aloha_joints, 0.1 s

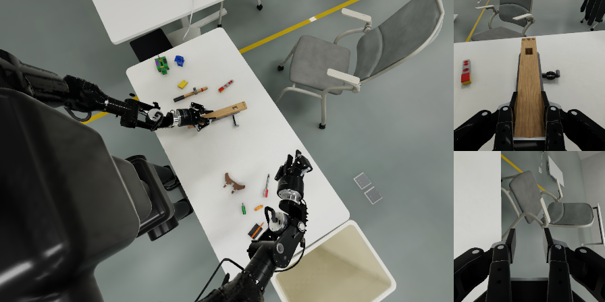R joints 49 -21 22 40 -4 24 -4, 551 -133 224, 67 60 -44, 57 -3 82, 35. L joints -4 10 -42 -66 -34 -10 -16, 382 208 65, 88 -14 -46, -15 -99 0, 35. Camera 280 -142 846, 11 21 -97, 89 -46 0
[-0.076, 0.182, -0.731, -1.150, -0.590, -0.167, -0.282, 0.40, 0.857, -0.370, 0.380, 0.700, -0.069, 0.411, -0.062, 0.40]

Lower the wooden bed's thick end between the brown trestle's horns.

[-0.055, 0.244, -0.744, -1.276, -0.627, -0.116, -0.264, 0.25, 0.869, -0.391, 0.361, 0.709, -0.101, 0.464, -0.065, 0.39]
